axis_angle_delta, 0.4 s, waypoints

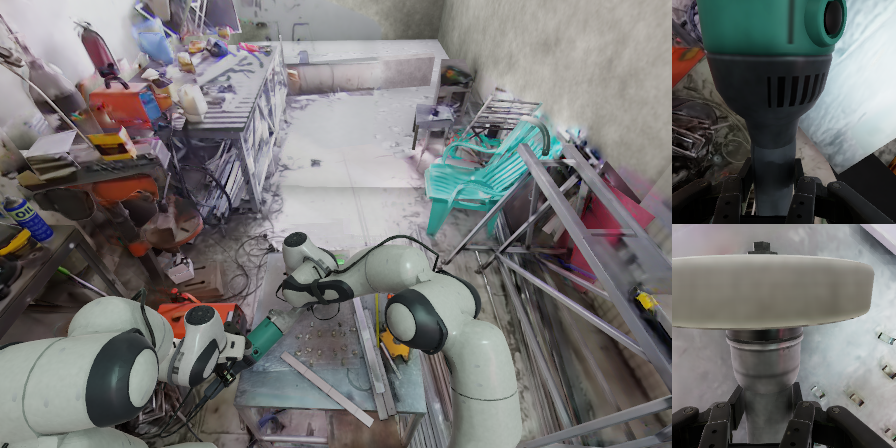R 557 102 56, -1 -1 -100, -65 -76 1, 44. L 300 339 36, -8 7 -99, -64 -77 0, 39. Camera -75 -44 1107, 70 3 -71, 2 -100 -2

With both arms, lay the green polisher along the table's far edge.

right position: 0.1 0.0 1.7; rotation: 0.21 -0.68 -0.70 0.2; gripper: 0.3
left position: 0.0 -0.1 1.6; rotation: 0.26 0.68 -0.69 0.2; gripper: 0.0
